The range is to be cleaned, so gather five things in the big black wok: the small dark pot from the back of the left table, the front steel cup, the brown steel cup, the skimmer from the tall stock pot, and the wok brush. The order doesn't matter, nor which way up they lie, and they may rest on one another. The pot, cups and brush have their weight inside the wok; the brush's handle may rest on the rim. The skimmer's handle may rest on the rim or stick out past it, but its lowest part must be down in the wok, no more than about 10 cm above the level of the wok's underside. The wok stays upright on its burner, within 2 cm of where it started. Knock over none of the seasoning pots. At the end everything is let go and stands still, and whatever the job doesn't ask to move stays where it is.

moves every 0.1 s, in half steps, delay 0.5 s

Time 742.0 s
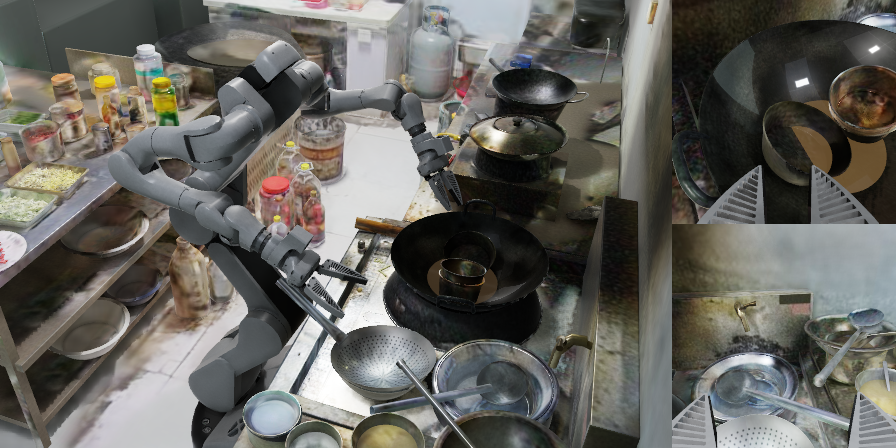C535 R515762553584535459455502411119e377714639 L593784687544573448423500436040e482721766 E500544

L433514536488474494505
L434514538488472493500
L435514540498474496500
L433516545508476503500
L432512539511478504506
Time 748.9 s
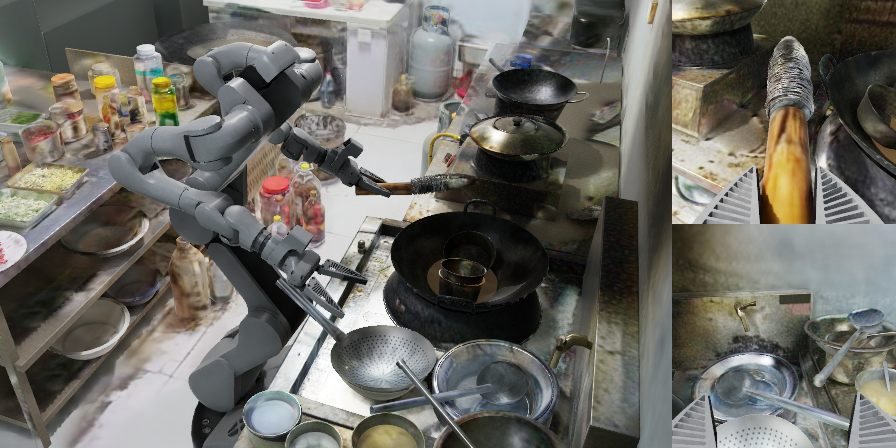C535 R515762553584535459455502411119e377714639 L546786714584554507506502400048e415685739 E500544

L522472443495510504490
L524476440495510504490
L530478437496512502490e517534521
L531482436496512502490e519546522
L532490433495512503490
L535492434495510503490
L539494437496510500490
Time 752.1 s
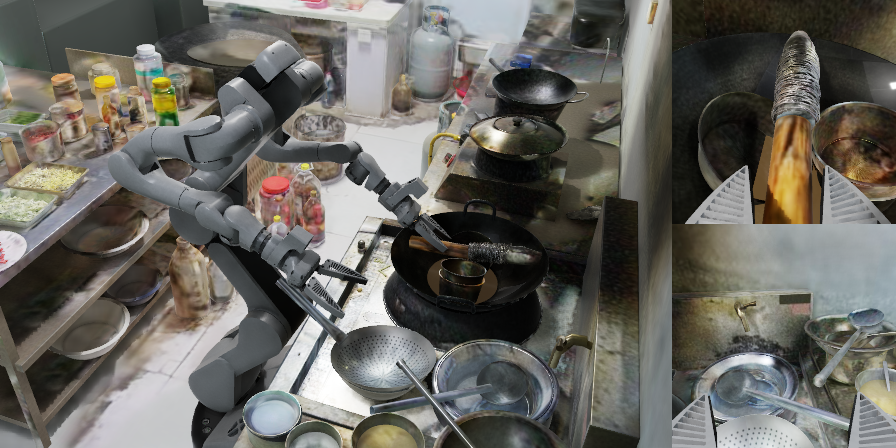C535 R515762553584535459455502411119e377714639 L586800659573559466469486406063e455746736 E500544

L481474507
L473452517
L468436526
L481428534
L493428537
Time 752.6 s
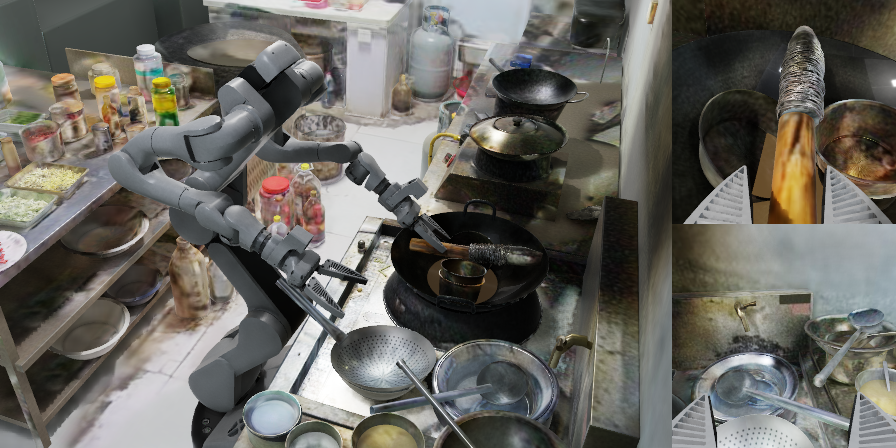C535 R515762553584535459455502411119e377714639 L586800659573560467469486406064e454745736 E500544

L501440526
L505452515
L503474505e510502506
L500490496e506496513
hold
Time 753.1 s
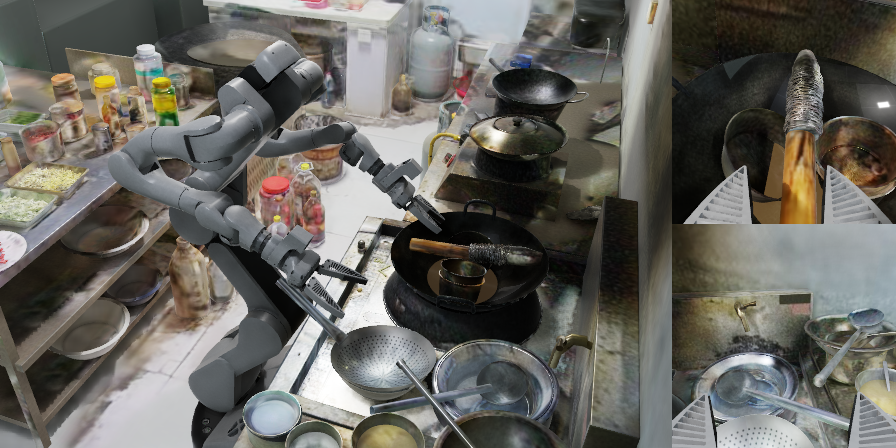C535 R515762553584535459455502411119e377714639 L581786666573560467469486406064e449742737 E500544

hold
hold
R511500481504508498493
R523502460508514498493
R536498445511520495487
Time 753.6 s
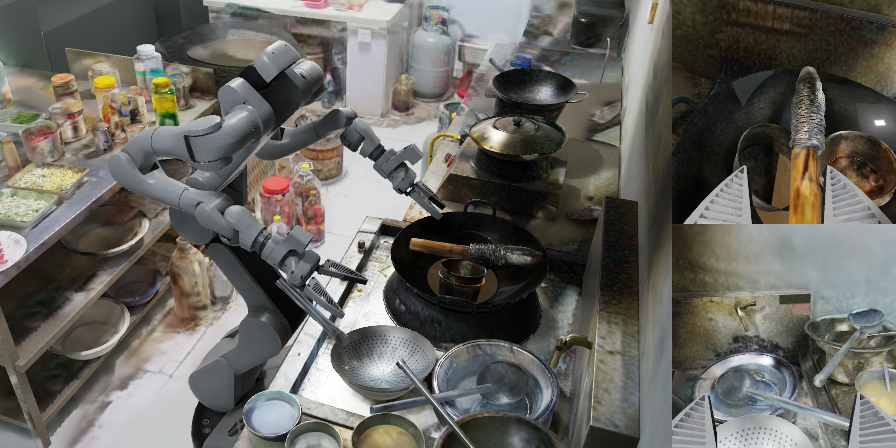C535 R515762553584535459455502411119e378715639 L582778669573560467469486406064e451744736 E500544

R540496436511522495491
R545496436513522494487e581598475
R545494436512522492491e587592469
R545496436509522496486
R544498435511522495491
R548496439513522494487
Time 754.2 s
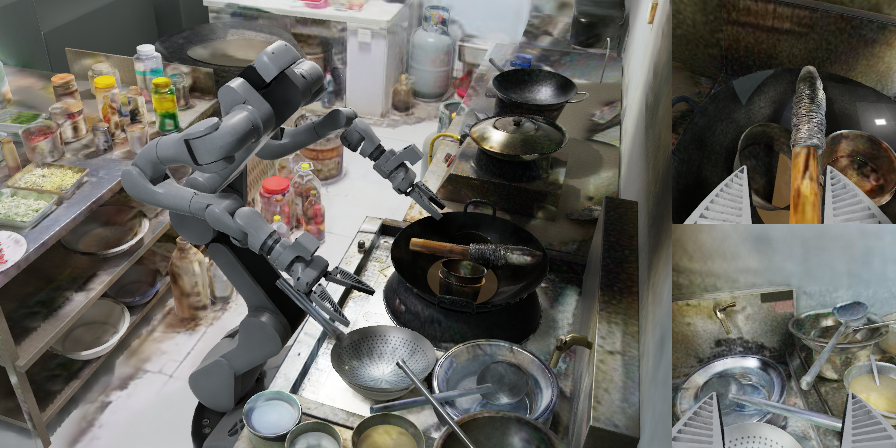C535 R519764544579538452446507416104e386726639 L582778670573560467469486406064e451743736 E500544

R543496437513524494491e615554467
R546496438513522494486e608544462
R541498434509522496491
R545506441511522495486
R545516445513524494490
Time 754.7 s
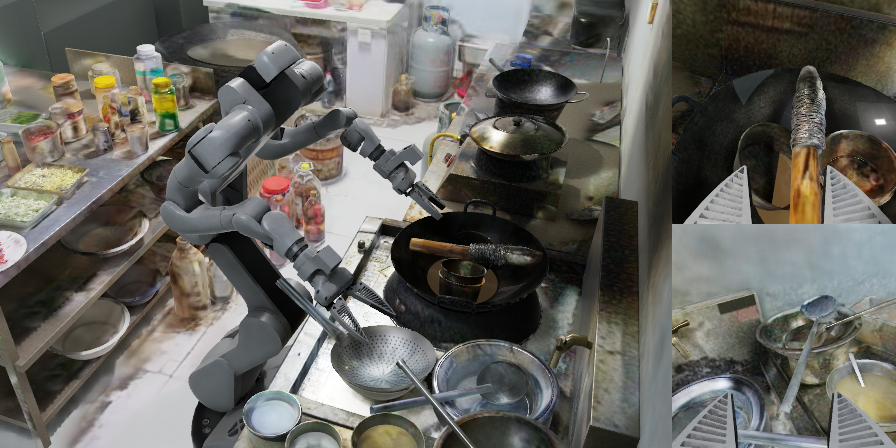C535 R529765528570541441431517430081e410746634 L582778670573560467469486406064e451743737 E500544

R541526456509516496495e554512465
R535526467503506496500e511520453
R520524468
R511512481
R511512490
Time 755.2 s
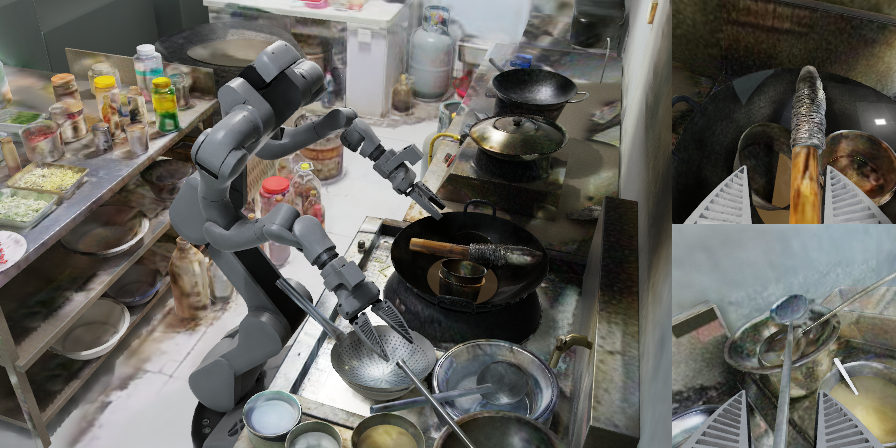C535 R539767513558545433419527448056e436755628 L582778670573560467469486406064e451743737 E500544

R512516492e481512469
R509516491e476512465
R507514492
R507514497
R506512499
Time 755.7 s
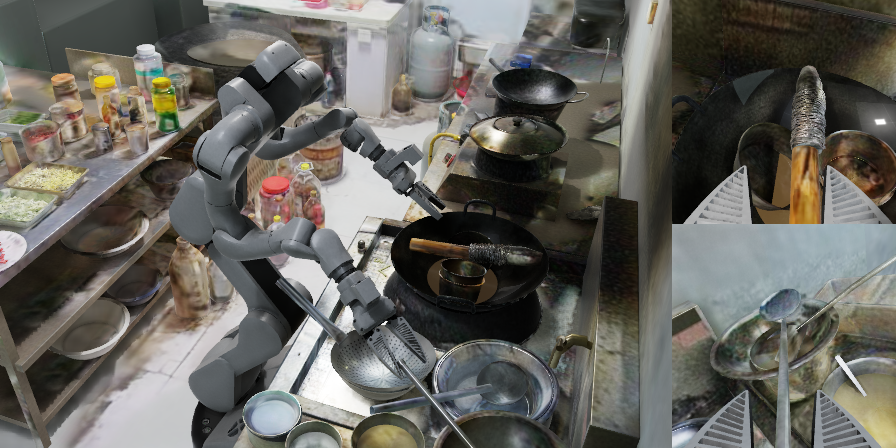C535 R545773507556547431417529453054e442757621 L582778670573560467469486406064e451743737 E500544

R508508498e487506482
R508508498e487506477
R505508496
R504506498
R504502503
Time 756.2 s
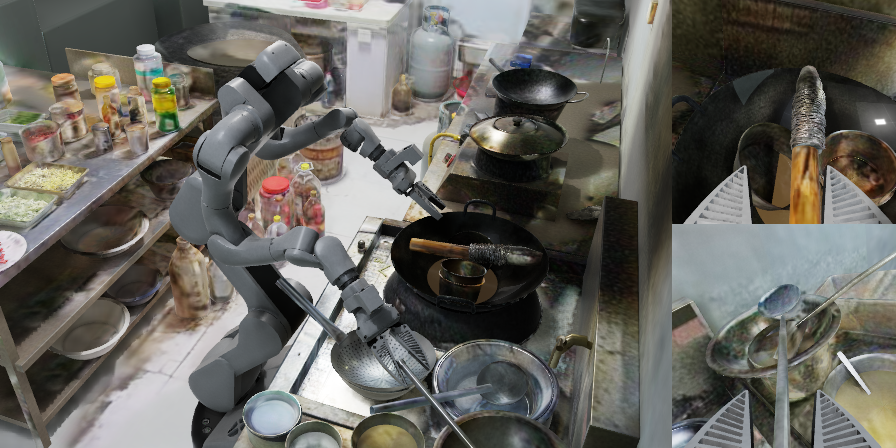C535 R547777505555546431417529453054e439759617 L582778670573560467469486406064e451743737 E500544

R504500503
hold
hold
hold
R513514494
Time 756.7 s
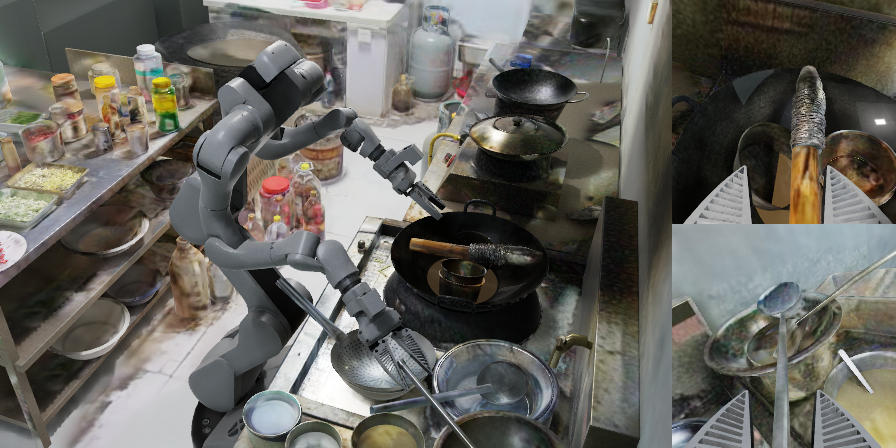C535 R548779504555546431417529453054e438760614 L582778670573560467469486406064e451743737 E500544

R524528484
R528532475
R529534473
R522528476
R515520480
R507506486500500500460e501502484
R500498491500500500460e498502487
R497498493498502501466
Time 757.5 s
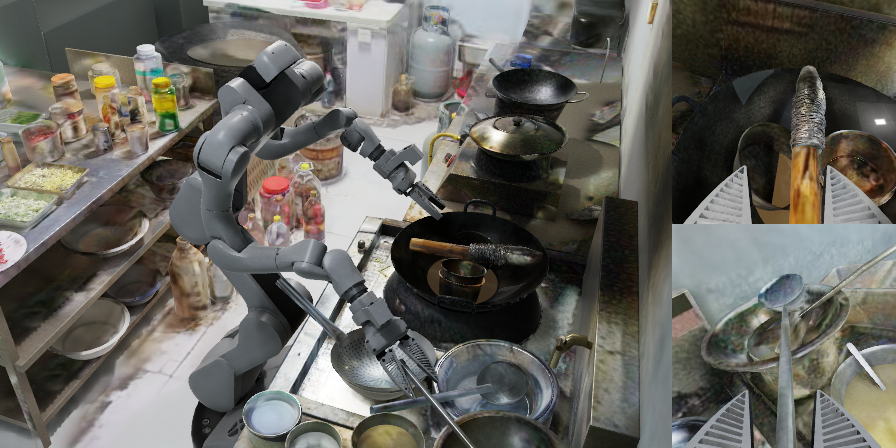C535 R553785502556547431417529452054e440760612 L582778670573560467469486406064e451743737 E500544

R497498495500502500480
R497498495500500500480
R498498496500500500480
R498484496
R499468498
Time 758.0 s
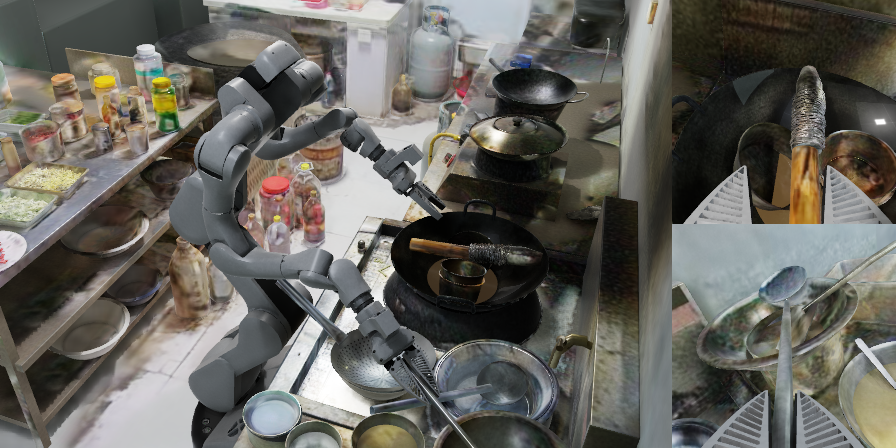C535 R556789500556547432417529452020e442761609 L582778670573560467469486406064e451743737 E500544

R501444497
R502430499
R502426499
R502430499
R501458497
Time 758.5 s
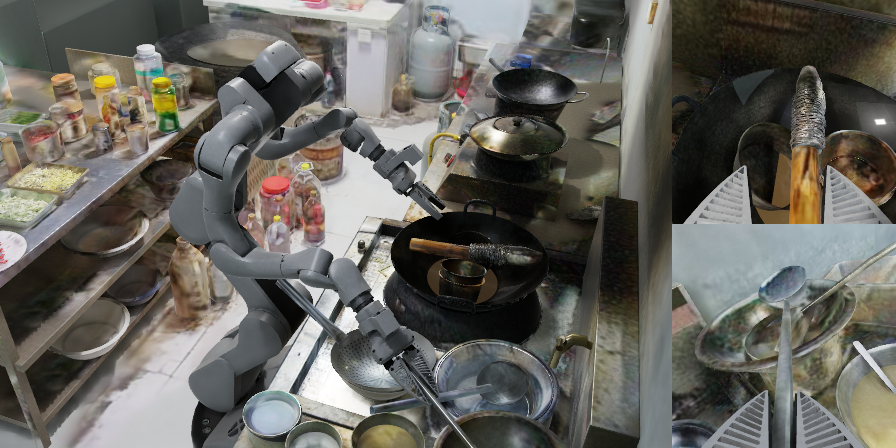C535 R556787499556547431417529452020e443761608 L582778670573560467469486406064e451743737 E500544

R502482499
hold
hold
hold
hold
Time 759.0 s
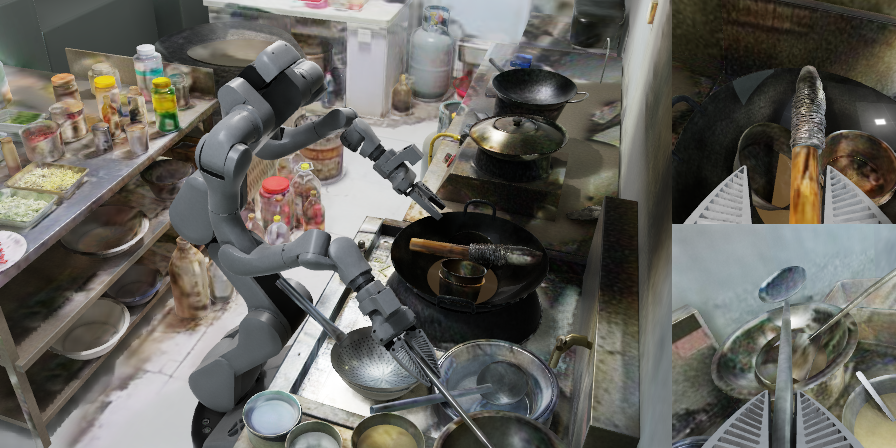C535 R556773499555547431417529452020e448760607 L582778670573560467469486406064e451743737 E500544

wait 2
R484500521500494500490
R466502541498486501490
R454510553499482503490
R452512556500482504490
R452512558500482504490
R452510558499482503490
R452512556499482503490
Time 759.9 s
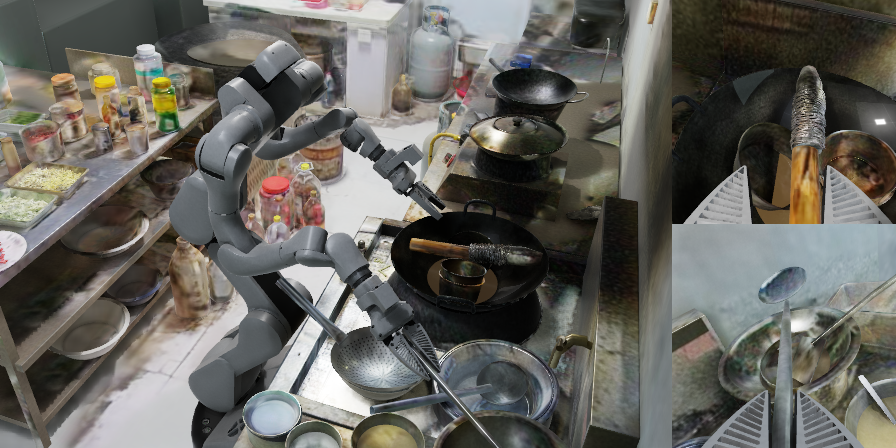C535 R554770502558546433419530450020e446760608 L582778670573560467469486406064e451743737 E500544

R452512556500482504490
R452508556500482504490
R451508559499480503490
R451512559499480503490
R452510558500482504490
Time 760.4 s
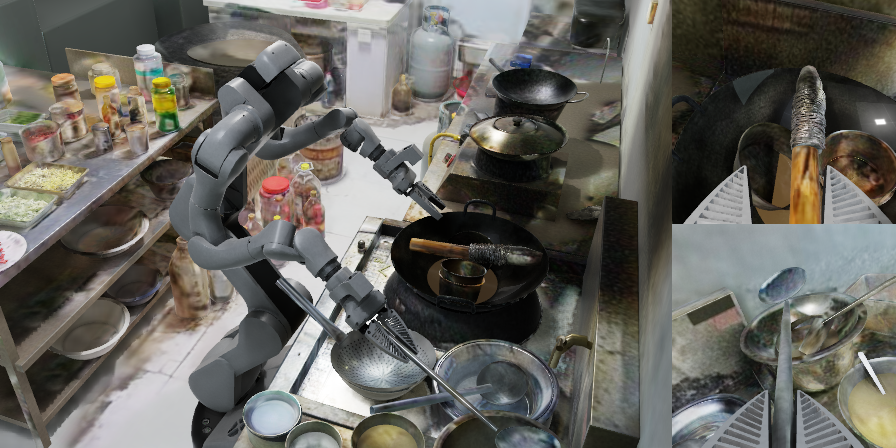C535 R543771515568546443427528437020e426759611 L582778670573560467469486406064e451743737 E500544

R457508563500482504490
R462506565499480503490
R467508565499480503490
R472508567499480503490
R484506570499480503490
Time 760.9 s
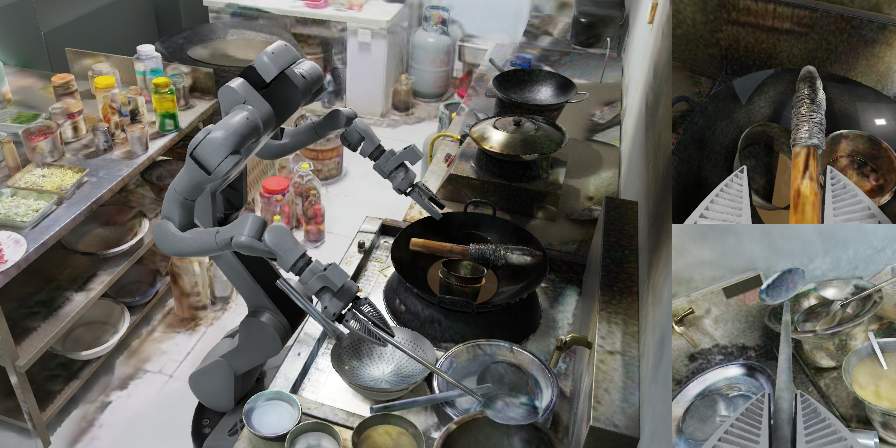C535 R532771529575547454438526426020e404752614 L582778670573560467469486406064e451743736 E500544

R494506571500480504490
R509504574501478502490
R515504573499478503490
R521502572499480503490
R526502572499482503490
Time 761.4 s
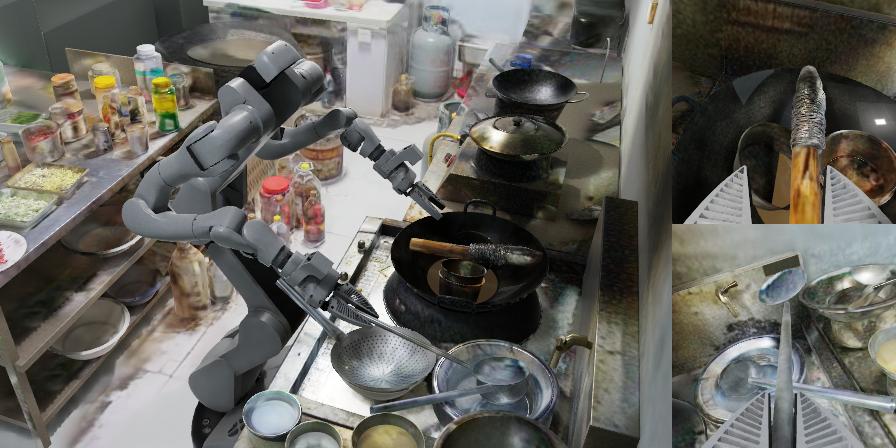C535 R525772546581548468452525416020e387741617 L582778670573560467469486406064e451743736 E500544

R527500567498482501490e496506460
R528498564498480501490e501510455
R530498568500480500490
R530500568501482502490
R529498566499482503490
